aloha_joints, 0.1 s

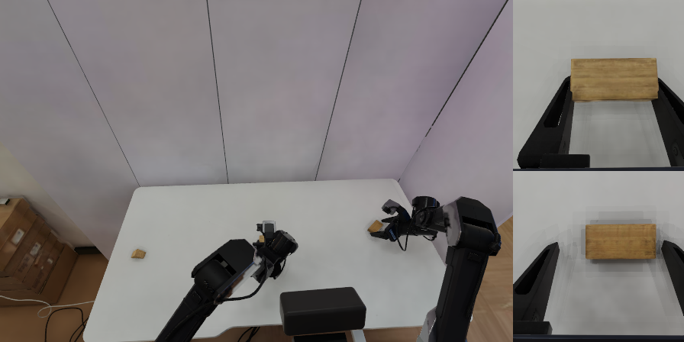R joints -23 140 -74 5 35 -55, 444 -421 33, 49 41 -77, 62 -78 -2, 85. L joints -48 142 -73 -20 33 -34, 404 8 43, 76 -4 -65, -5 -100 0, 60. Camera -57 80 892, 69 -5 -72, -6 -100 0
[-0.846, 2.482, -1.266, -0.354, 0.574, -0.592, 0.61, -0.405, 2.445, -1.290, 0.087, 0.605, -0.964, 0.87]

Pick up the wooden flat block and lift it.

[-0.861, 2.528, -1.335, -0.315, 0.599, -0.618, 0.20, -0.395, 2.474, -1.297, 0.045, 0.596, -0.948, 0.88]
